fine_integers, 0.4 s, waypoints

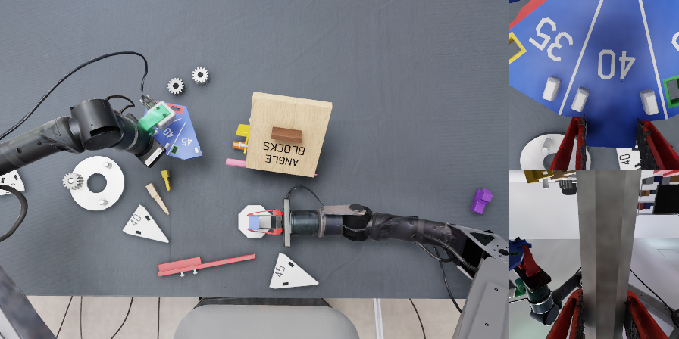R 263 12 105, 2 100 3, -100 2 0, 24. L 432 227 152, 3 -14 -99, -72 -69 8, 34. Camera 279 0 995, 11 1 -99, -2 -100 -1
26294,1164,10480,-11779,11972,12047,2387,43202,22710,15162,27794,-11801,1202,3390

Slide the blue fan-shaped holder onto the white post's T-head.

26412,957,10329,-11820,12202,11884,0,37689,16792,18509,22593,-19682,1206,0
